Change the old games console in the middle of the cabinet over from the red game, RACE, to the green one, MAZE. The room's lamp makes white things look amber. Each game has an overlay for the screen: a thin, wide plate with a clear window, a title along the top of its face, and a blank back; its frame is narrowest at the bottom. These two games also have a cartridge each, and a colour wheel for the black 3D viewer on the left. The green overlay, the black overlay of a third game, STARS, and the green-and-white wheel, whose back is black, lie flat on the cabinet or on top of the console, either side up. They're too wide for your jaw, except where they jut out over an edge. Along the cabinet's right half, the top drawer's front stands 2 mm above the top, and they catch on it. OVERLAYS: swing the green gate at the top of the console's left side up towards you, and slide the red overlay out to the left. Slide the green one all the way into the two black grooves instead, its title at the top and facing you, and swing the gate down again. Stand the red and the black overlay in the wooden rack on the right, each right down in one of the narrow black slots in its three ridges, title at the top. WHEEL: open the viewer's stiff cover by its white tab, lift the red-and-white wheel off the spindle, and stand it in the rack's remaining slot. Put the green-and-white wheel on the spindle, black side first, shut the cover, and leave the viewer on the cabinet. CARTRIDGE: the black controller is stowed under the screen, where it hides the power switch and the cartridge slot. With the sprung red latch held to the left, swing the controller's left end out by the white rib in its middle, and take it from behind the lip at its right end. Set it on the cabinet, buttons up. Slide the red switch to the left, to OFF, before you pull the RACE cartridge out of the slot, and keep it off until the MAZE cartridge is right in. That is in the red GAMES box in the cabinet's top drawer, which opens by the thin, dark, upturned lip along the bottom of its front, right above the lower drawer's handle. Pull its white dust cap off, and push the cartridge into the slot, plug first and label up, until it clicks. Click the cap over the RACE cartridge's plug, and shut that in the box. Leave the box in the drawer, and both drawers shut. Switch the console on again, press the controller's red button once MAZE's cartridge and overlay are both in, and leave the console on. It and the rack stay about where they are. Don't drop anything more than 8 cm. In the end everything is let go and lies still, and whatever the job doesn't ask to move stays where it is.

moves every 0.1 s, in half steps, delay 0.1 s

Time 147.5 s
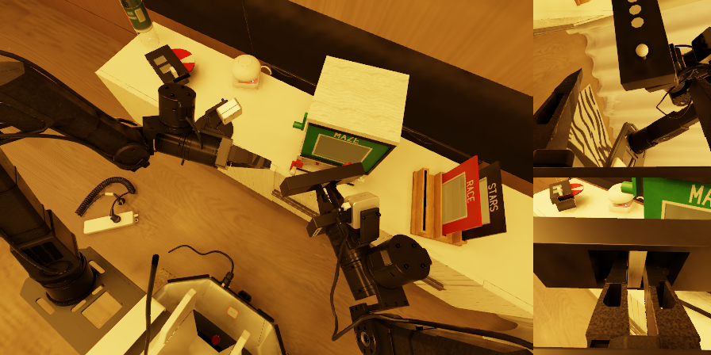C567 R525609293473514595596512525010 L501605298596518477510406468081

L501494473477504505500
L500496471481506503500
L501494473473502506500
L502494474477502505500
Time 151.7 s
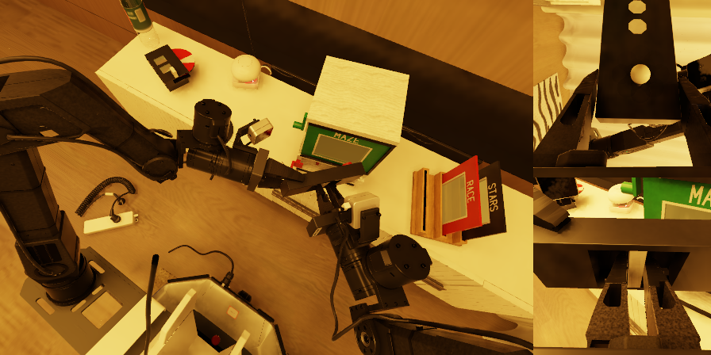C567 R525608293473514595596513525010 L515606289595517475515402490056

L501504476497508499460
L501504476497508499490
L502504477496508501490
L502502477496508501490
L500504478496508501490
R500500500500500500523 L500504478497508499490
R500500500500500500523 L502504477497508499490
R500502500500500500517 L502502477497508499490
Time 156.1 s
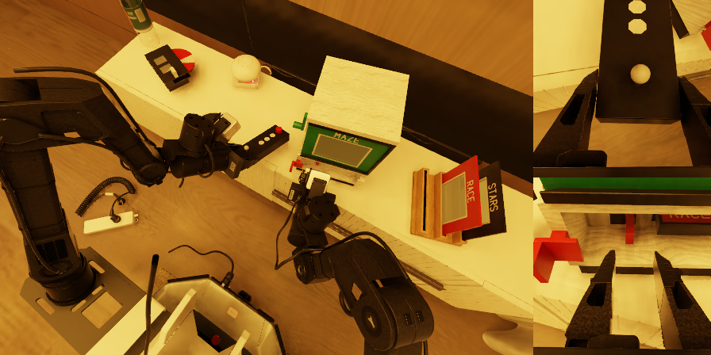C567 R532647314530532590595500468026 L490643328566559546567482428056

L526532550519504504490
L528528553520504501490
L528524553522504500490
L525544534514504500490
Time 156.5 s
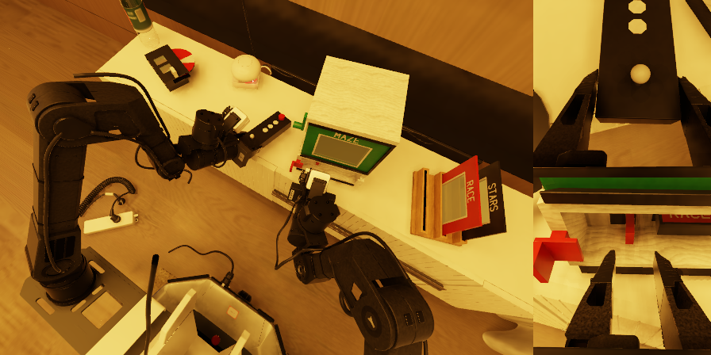C567 R532647314530532590595500468026 L492648339563555555568495427056

L522562515508504497490
L518552498502506499490
L516542487499508498490
L517526486499508496490
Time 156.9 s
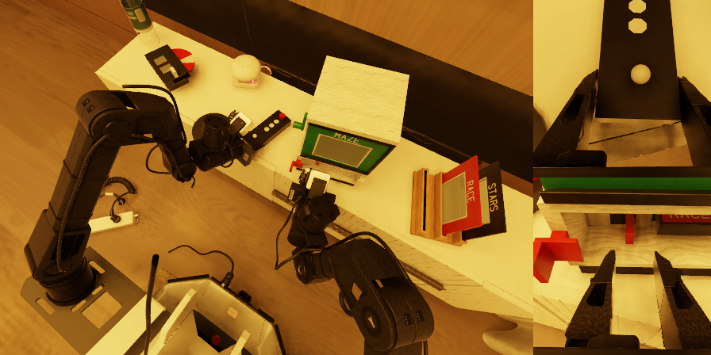C567 R532647314530532590595500468026 L493658344562552559569500427056

L513522484499506498490
L511516481497506499490
L511514481496508501525
L510514479496508501525
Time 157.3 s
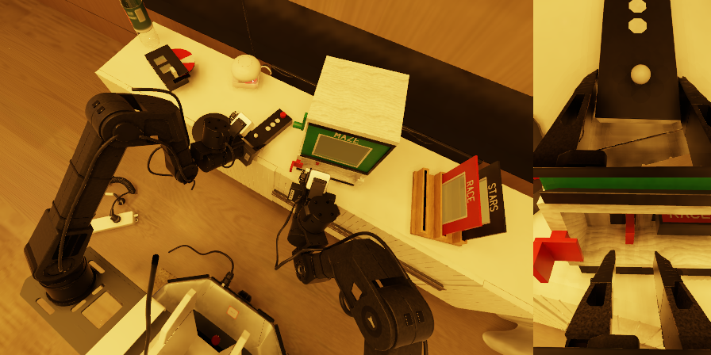C567 R532647314530532590595500468026 L494659345563550560569500427059

L510512479496506501521
L512514478496506501500
L512514478494508502500
L512514478494508502500
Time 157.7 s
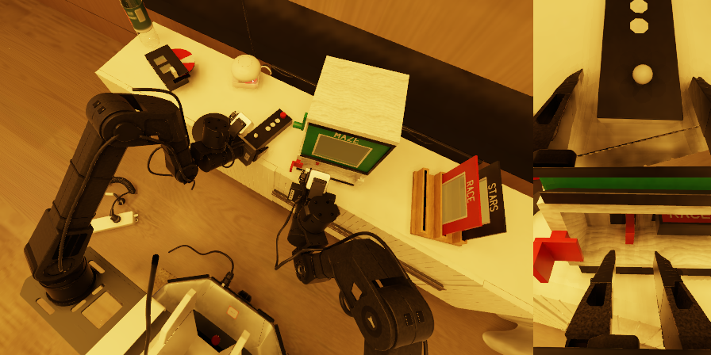C567 R532647314530532590595500468026 L494659346563550560569500428080

L512510478496508501500
L496488464497508499500
L480468448496508501500
L470456441494506499500
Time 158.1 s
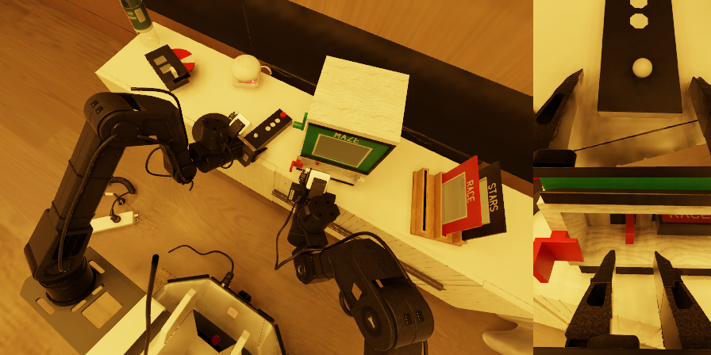C567 R532647314530532590595500468026 L491657343562551559569501427080

L463458462494506494500
L450468483493504493500
L449478495492502496500
L453486509491502494500
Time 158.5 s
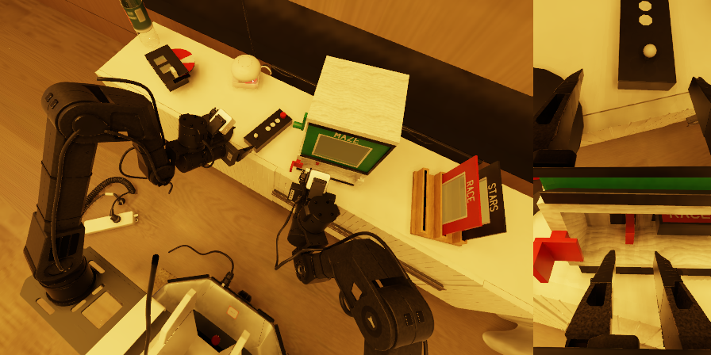C567 R532647314530532590595500468026 L481648342564549559569497428080

L455490523492504491500
L452496529493502493500
L453494531494502494465
L454490533496504493465
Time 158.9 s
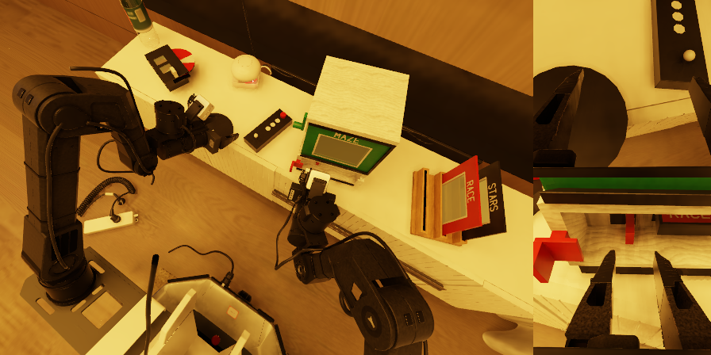C567 R532647314530532590595500468026 L471645349566547558569491428067

L457488533496504493479
L457488536497504495500
L458488538498506494500
L459490536498506494500
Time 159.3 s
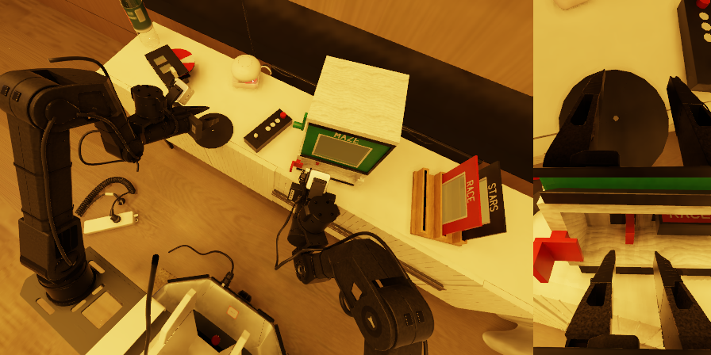C567 R532647314530532590595500468026 L461641359569543558568489428046

L459492536499506496500
L459492539499508496500
L460494538499508496500
L460496541502508496500
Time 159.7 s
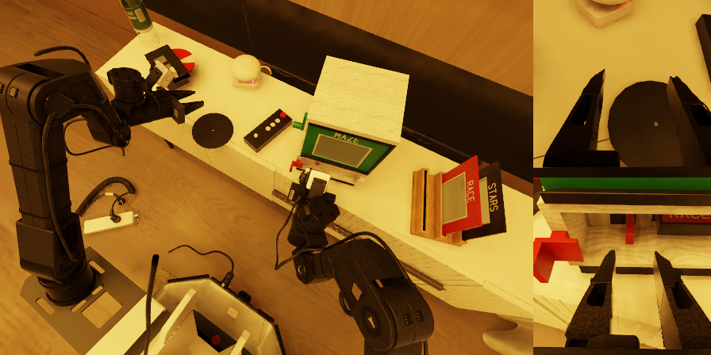C567 R532647314530532590595500468026 L451636368571539558566490426046

L460498541502510496500
L458502542502508496500
L459504544505508497500
L461510543505510497500
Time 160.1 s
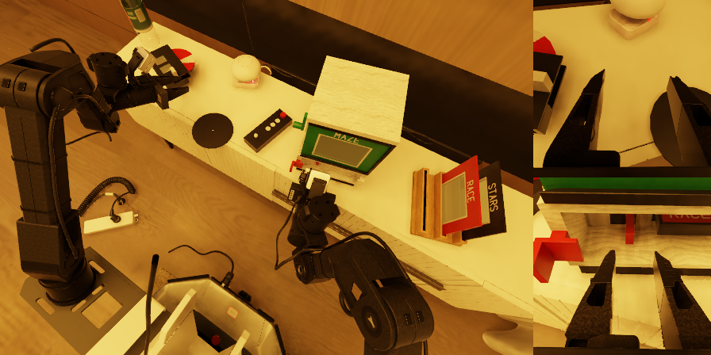C567 R532647314530532590595500468026 L441633378574535557563493423046

L463514539505510497500
L478516522501508497500
L486520514501508497500
L489520512502510496500
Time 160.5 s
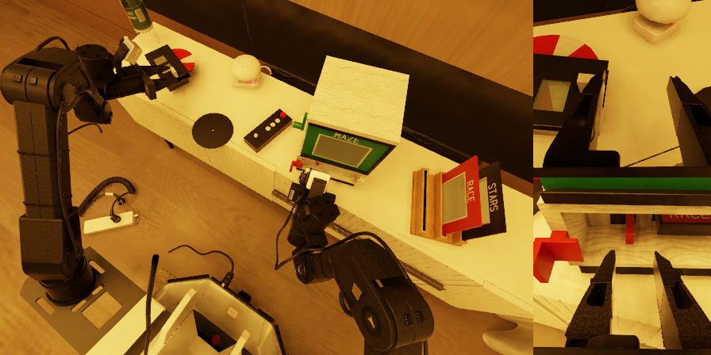C567 R532647314530532590595500468026 L434633385576531557560497420046

L487526513501510497500
L491526508498508497500
L498522504498508497500
L501520502499508498500
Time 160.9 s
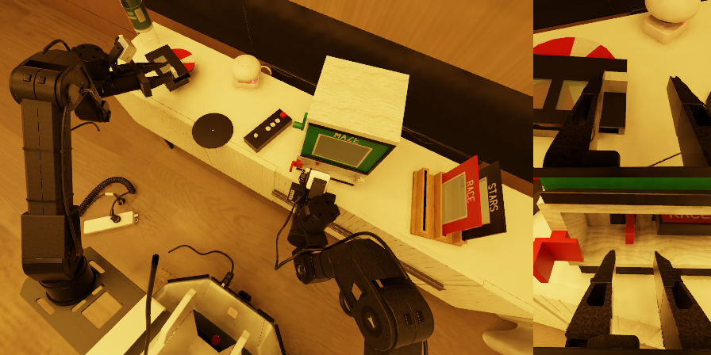C567 R532647314530532590595500468026 L430635389578528556558499419046

L501520502496506498500
L500520500496506498500
L502520499498508497500
L503520498496508498500
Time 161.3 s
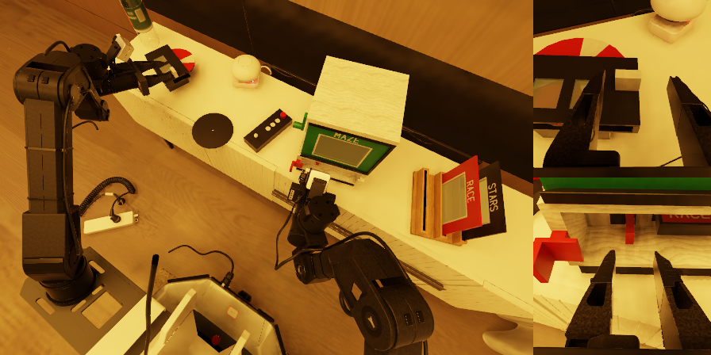C567 R532647314530532590595500468026 L428635391579526555557500418046

L507520496494506499500
L512516492494506499500
L512518490494506499500
L512518490494504499500
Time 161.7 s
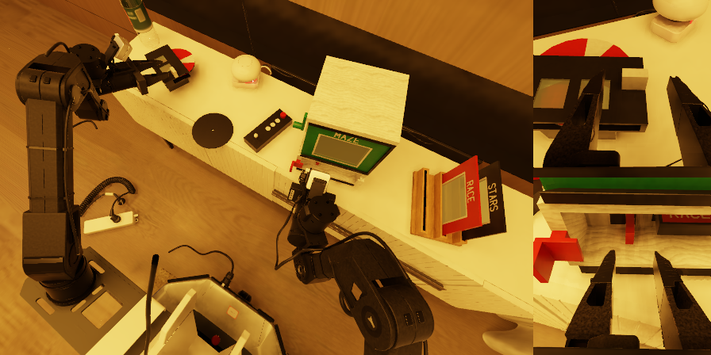C567 R532647314530532590595500468026 L427636392579526555557501418046

L512518490494504499500
L512518490494506499500
L512516490493506497500
L512518490493504497500
L512518490494504499500
L514518488494506499500
L514518488493506497500
L512518490493506497500
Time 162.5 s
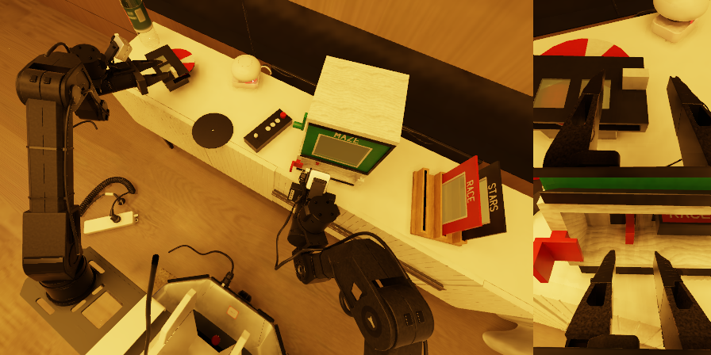C567 R532647314530532590595500468026 L427635392579526555557501418046

L512518490493504500500
L512518490493504500500
L514516488493506497500
L515512490496506498500
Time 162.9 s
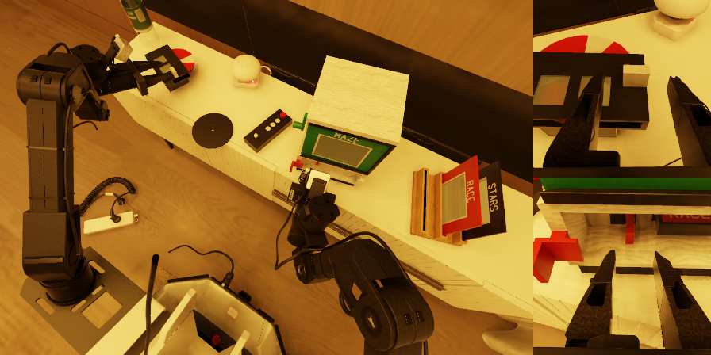C567 R532647314530532590595500468026 L427636392579526555557501418046

L514514488494506499500
L514516488494506499500
L514516488494506499500
L514516488493504497500
L514514488493504497500
L514514488494506499500
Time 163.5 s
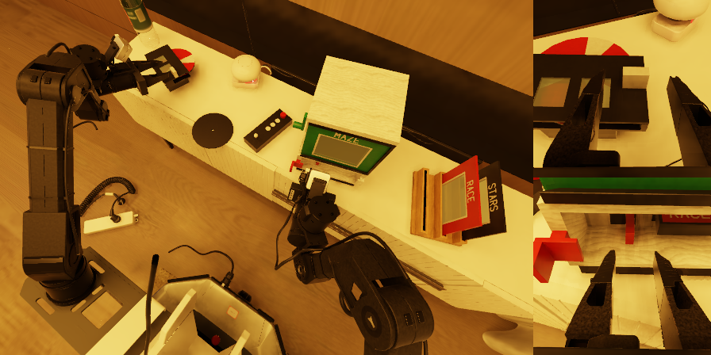C567 R532647314530532590595500468026 L427636392579526555557501418046

L514516488494506499500
L514516488494506499500
L512516490492504498500
R501506516505500497500 L531534499492504498500
R505512533511500495500 L550552507494506499500
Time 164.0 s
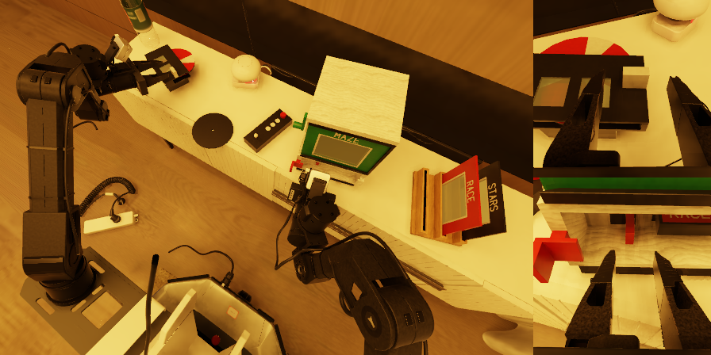C567 R532647315531530590595500468026 L427636392578526556558501419046

R506518534509500496500 L564550510494508499500
R510524529505500497500 L560544511492508498500
R512518528505500497500 L541526504493506497500
R512514528 L526518495496506498500
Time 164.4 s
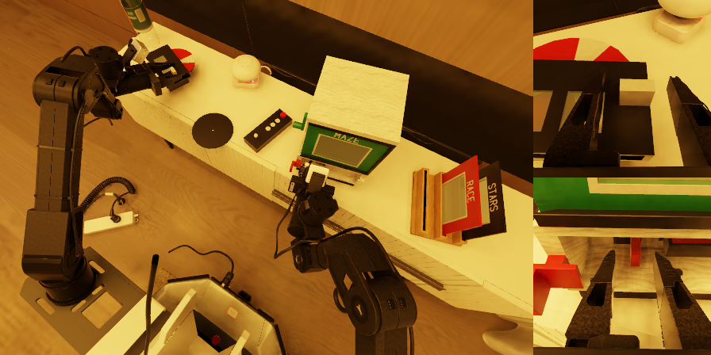C567 R533648321531523592595500468026 L435641396579526555557501418046

R508512516 L516520487494506499460
R503508505 L516518487494506499460
R502506499 L516518487494506499470
R500504500 L516518487494506499477
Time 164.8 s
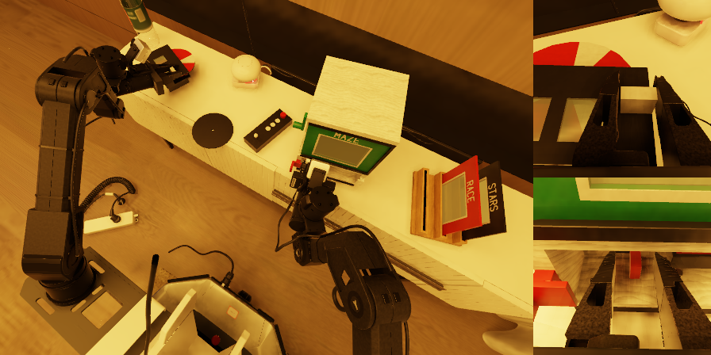C567 R534650323531523592595500468026 L435642397579526556557501418024

L516518487494506499477
L516518487494506499477
R502502499502500499474 L516518487494506499490
R502502499502500499474 L516518487494506499490
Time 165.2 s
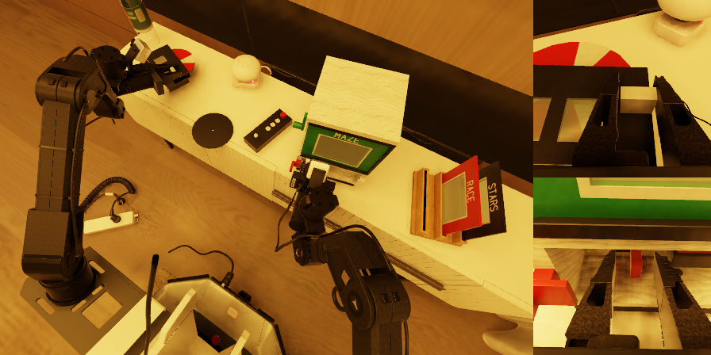C567 R534650323531523592595500468019 L435642396579526556557501418024

R502504499500500500488 L514516488494506499490
R502504499500500500493 L512514490494504499490
R502504499500500500493 L509514492494502499490
R502504499500500500493 L507514493494502499490
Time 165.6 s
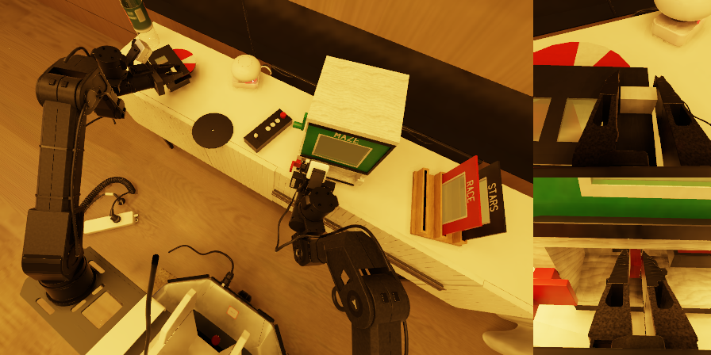C567 R534650323531522592595500468008 L436642396580526555556501417024

R489502502 L527510487494502499490
R479502504 L547506481493504497490
R471502507 L543508481493504497490
R472502509 L523508487494504499490
R482502505 L501488497483500492490
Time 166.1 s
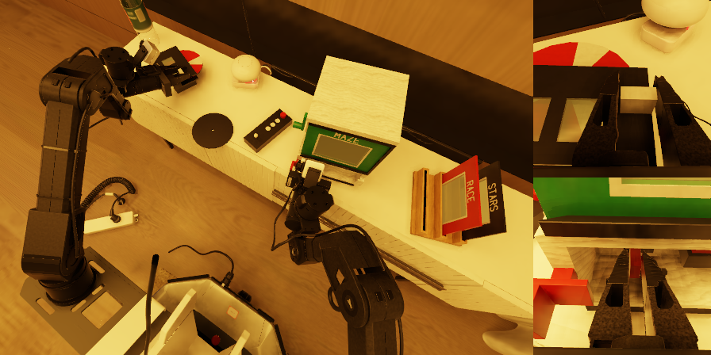C567 R531650325532522592594500467008 L441642395581526553555500417024

R489502502 L494470502470500484490
R498500501498498501517 L492460506464502478490
R506498498500498500517 L491460508465500480490
R497492473494498502513 L491464511465500480490
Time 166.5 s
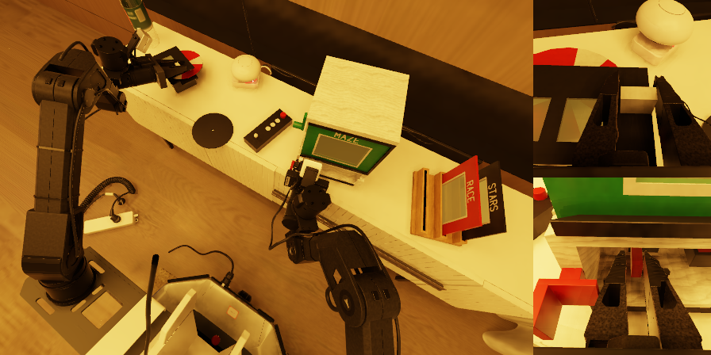C567 R530650325532522592595500467017 L441635396584525549554480418024

R483488449491500504500 L489464512465500480490
R502480441487498506500 L488466515466500482490
R528474445489498505500 L486468519466500482490
R563474458494502502540 L486472519471500481490
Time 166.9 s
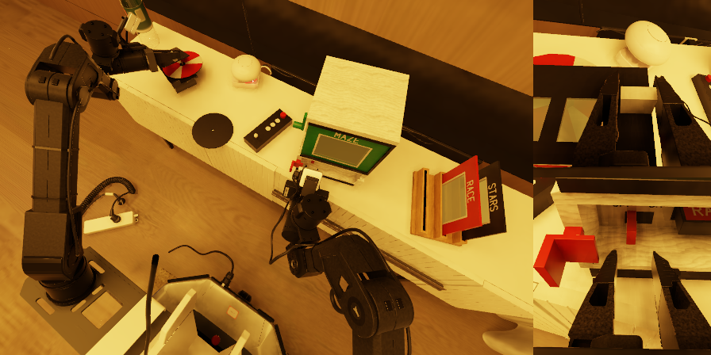C567 R530650316530530591595500469024 L439628398587524543549454426024

R577480468498502501540 L486478519476500485490
R576488474500502500528 L488482515480502487490
R547492484500504500508 L486478519474502486490
R519492492 L483474525472500483490
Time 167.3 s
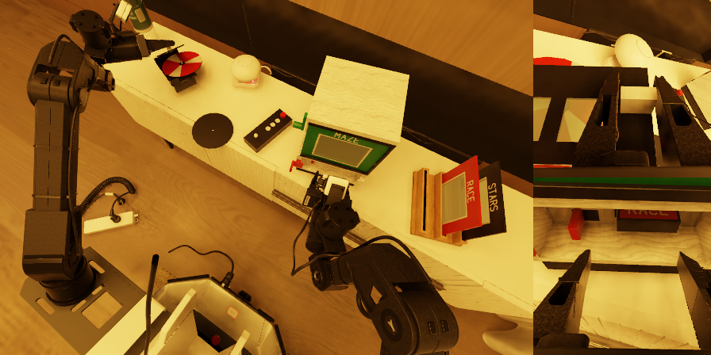C567 R543648310531532590595500468066 L436622402590520539542433438024

R501494497 L481472529471500481490
R499496498 L481472529473500482490
L488478518488500489490
L494484506
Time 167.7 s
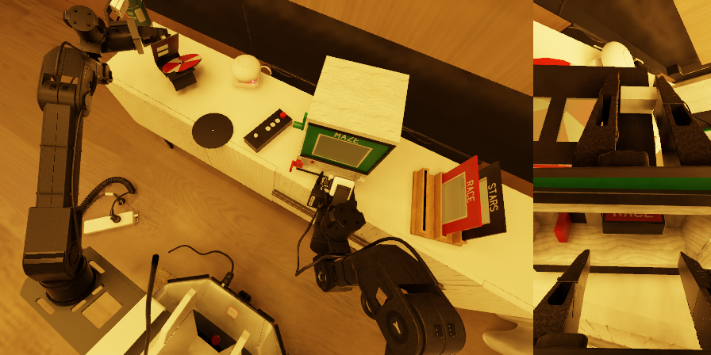C567 R544647310531532590595500468066 L433620407592517535532417455024

L499486503504500499519
L499486503503500501519
L498486501503500501515
L498490501
